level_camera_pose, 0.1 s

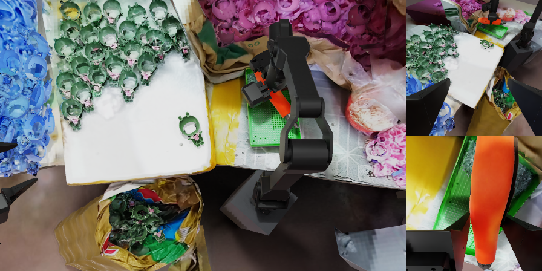R 204 831 356, 9 100 1, 88 -8 46, 40. L -372 613 107, 63 63 45, 59 -1 -81, 86. Camera 905, 0 96 26, 100 0 0
R551708339509600501588492546040 L407653277563563545559499419086

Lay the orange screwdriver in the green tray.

R551708339508600501588492547000 L407653277563563546559499419086
